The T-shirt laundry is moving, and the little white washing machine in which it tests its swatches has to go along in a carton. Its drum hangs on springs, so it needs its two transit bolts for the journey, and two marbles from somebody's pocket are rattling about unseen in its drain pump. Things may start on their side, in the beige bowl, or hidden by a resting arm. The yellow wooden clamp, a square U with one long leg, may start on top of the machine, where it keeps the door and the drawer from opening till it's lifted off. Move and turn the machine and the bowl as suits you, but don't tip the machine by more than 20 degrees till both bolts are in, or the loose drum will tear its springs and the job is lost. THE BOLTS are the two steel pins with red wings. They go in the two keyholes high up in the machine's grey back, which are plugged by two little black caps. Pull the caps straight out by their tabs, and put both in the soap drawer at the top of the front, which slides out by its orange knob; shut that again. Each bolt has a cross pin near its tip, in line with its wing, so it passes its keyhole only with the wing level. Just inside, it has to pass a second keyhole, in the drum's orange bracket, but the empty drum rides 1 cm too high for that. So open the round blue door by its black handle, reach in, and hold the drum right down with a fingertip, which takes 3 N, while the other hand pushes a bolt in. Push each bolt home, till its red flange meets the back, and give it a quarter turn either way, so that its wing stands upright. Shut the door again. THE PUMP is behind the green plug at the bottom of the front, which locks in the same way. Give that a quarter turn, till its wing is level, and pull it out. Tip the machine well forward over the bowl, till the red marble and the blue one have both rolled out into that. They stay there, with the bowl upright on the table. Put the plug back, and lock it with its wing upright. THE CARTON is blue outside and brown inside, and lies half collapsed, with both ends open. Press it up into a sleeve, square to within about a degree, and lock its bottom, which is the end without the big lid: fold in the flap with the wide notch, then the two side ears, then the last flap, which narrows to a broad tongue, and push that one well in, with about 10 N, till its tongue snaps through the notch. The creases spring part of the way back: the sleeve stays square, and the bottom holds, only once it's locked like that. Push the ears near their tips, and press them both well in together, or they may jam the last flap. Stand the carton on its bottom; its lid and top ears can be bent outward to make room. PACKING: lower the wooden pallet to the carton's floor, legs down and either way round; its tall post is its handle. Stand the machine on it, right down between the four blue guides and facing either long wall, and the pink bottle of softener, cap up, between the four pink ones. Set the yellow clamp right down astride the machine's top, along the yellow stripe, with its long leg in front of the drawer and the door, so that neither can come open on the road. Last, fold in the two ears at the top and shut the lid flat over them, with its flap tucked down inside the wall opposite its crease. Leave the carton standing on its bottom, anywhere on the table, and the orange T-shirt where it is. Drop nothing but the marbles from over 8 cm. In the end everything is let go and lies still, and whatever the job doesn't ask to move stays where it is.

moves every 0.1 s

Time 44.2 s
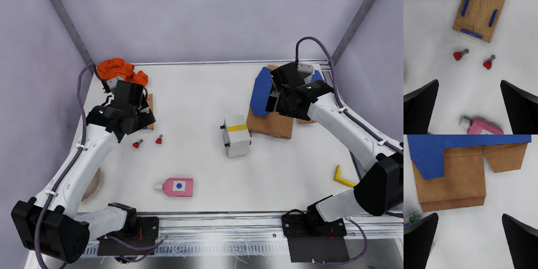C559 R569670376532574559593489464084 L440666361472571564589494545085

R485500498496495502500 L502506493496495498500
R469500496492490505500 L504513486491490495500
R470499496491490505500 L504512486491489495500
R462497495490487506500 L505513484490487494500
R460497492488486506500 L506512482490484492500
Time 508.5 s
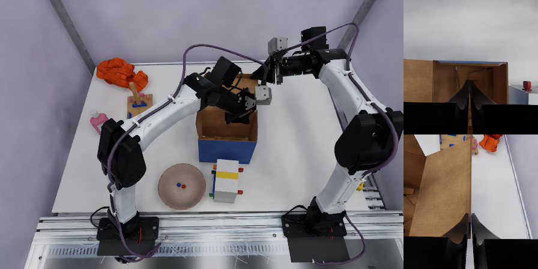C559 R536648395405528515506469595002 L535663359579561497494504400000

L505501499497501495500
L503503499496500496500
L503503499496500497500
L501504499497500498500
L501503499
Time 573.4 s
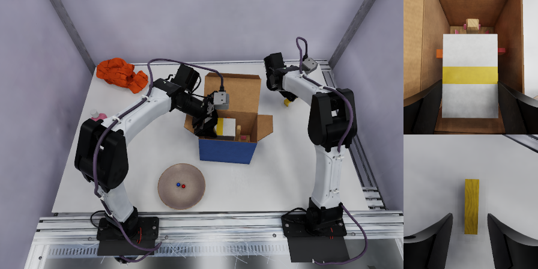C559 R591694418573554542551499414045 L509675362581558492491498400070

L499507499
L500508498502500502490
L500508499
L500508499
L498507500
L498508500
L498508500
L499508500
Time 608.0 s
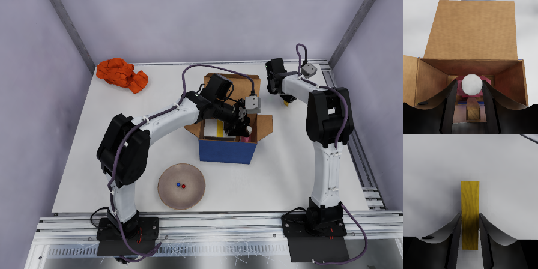C559 R594703420574554540549498413022 L536677359587549490490498401033

R500496496498500500490 L494484496497501502500
R501492492496499499490 L494480495498501501500
R500478486495499499490 L495472496
R498463481494498499490 L496465497500501499500
R495451479495497499490 L498461499
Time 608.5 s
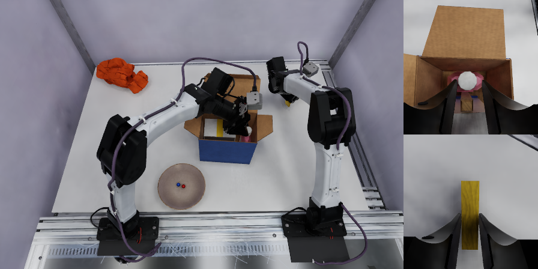C559 R595698417574555539549495413022 L535671357584552488490492401034

R493446479497497499490 L499460501503501497500
R491453480498496499490 L499467500503501497500
R486454476497494499490 L496464501503499496500
R483454473496493498490 L494458504504498495500
R480450470496492498490 L477449511505495491500
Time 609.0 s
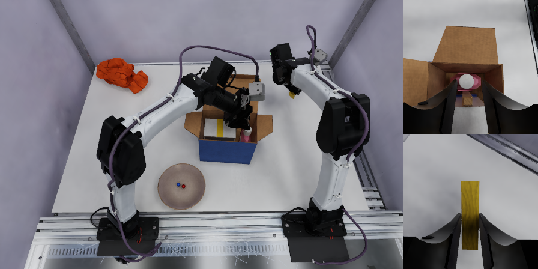C559 R591678411572554544553498415022 L535663358585552488491493401034

R477446470497491499490 L460441518506493488500
R478450473498491499490 L448447517506492488500
R480457476497491500490 L446456511506494488500
R482466477496492500490 L451471502505497490500
R487482483495494499490 L469483496504500493500
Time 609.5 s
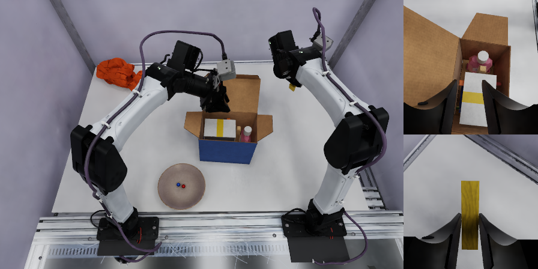C559 R583658404567552553561502421022 L516650366590544501504496400034

R485484483495493499490 L470488497505500494500
R483482482495492500490 L466488497506499494500
R479474481497490501490 L457487497507498493500
R483476485498492501490 L464483498508498493500
R482475483498491501490 L466483496508499493485
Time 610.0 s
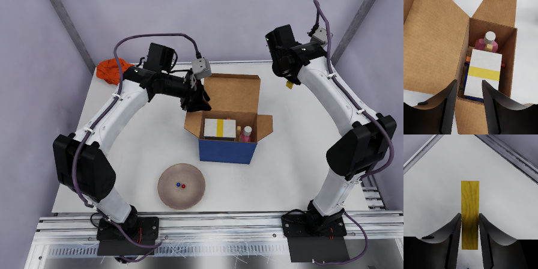C559 R577649399561553559568503426022 L502650368591541508511495401032

R481478483497491501490 L466487493508499493485
R477478482497489501490 L459493492507497494488
R480484485497491500490 L465493493506498495500
R480482483497490501490 L468495496510497494486
R478480482497489501490 L470500498512496494487
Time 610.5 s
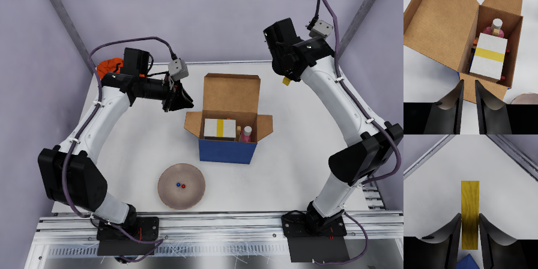C559 R570639395554553565574506433022 L489651368591538516519496402008

R473478481497487502490 L464507500513494494491
R469477478497486502490 L468513505515493495496
R469478477497485502490 L478518506516495496500
R469481477497485502490 L487526504515497496500
R478490482496489501490 L493516504514499497500
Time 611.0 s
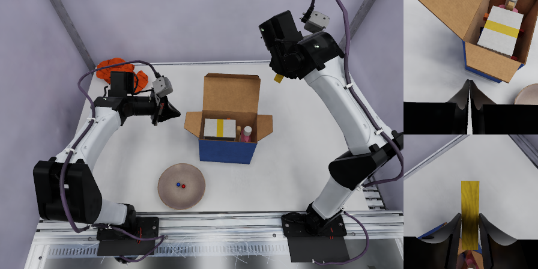C559 R558629388540554574584511446022 L478664367590535526529498404000

R475491482496488501490 L495507501510500497500
R471490481496486501490 L498500496506501498500
R466489480496484502490 L499502490501502498500
R460491478495482502490 L499502489
R459495479494482502490 L499499491
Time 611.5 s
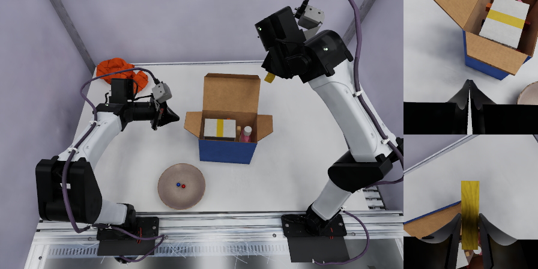C559 R548620381524554580590517461022 L477668367590535527530497405000

R458501480493483501490 L499497493502501498500
R454510482492483499490 L499497494503501498500
R451519485491483498490 L500496495504501498500
R452524487490484497490 L501494498504501499500
R452529488489485496490 L501494501504501499500
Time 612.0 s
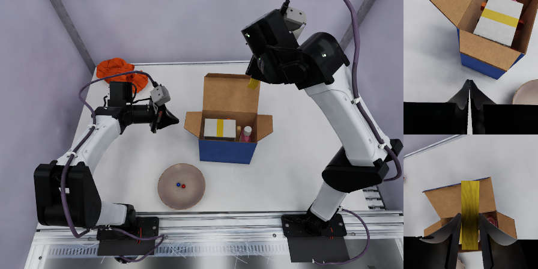C559 R532618373506557582596520478022 L477668364590534526529497404000

R453531489489487496490 L501496503503501500500
R457533490490488496490 L500498503
R461541490488491495490 L500499503
R465547490487493494490 L500499502
R468550492487495493490 L500499502
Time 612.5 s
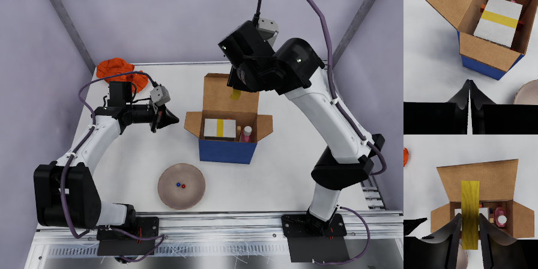C559 R520625369498563577598516489022 L477667364591533526528499404000

R472560493486496491490 L500499502
R476564493485498490490 L500499502
R480558494487499491490 L500499502
R481551495489500493490
R484547495490500494490
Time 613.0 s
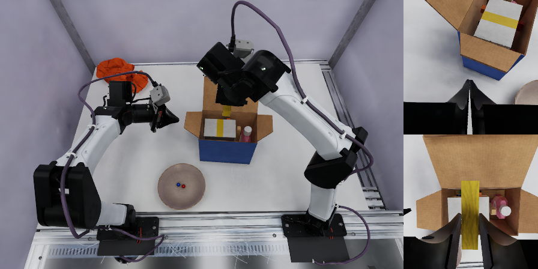C559 R515641366503573569599505491022 L477667365591533527528500404000

R487542496491500494490
R488537498492500496490 L500502500
R488533498493500496490 L500503500
R487531500495500498490 L500503500
R485529502497500500490 L500503500
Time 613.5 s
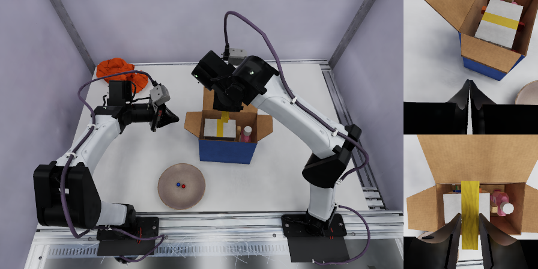C559 R514647366506576565600501491022 L477667365591533527528500404000

R486527502 L500502500
R489523501
R492518499498500500490
R495518497
R497516495497500499490
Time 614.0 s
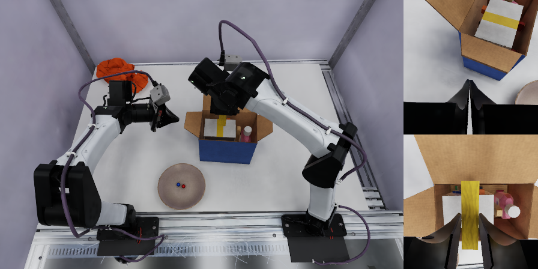C559 R512653366507577564600499491022 L477667365591533527528499404000

R497514495
R497509495
R496507496
R496507496
R496506496
R496506496
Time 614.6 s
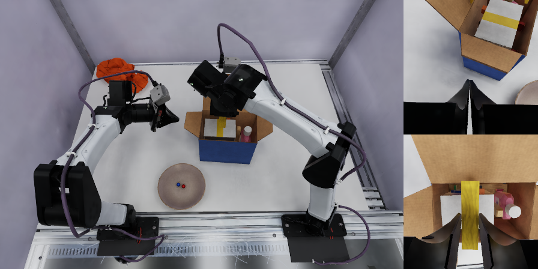C559 R512655366508577563600498491022 L477667365591533527528499404000

R497505496
R498504497
R499502499
hold
hold
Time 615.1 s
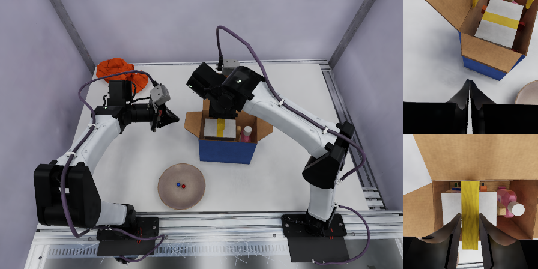C559 R511656365507578562600499491022 L477667365591533527528499404000

hold
R499501498
R498502497500498500490
R498503496
R498502496500497500490
R499500498
hold
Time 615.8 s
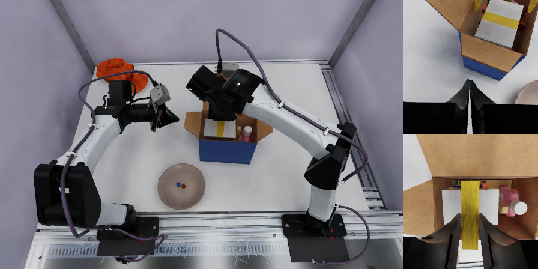C559 R511657364506578562600499492022 L477667365591533527528499404000

R498501501
R497504502501498500490
R497507502
R498511501
R498510501
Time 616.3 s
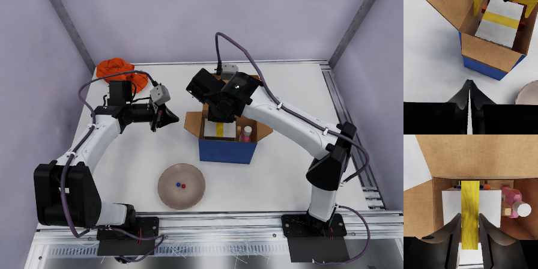C559 R510660364506578562600499492022 L477667365591533527528499404000

R498509501
R498508501
R498507501
R499505501
R499505501
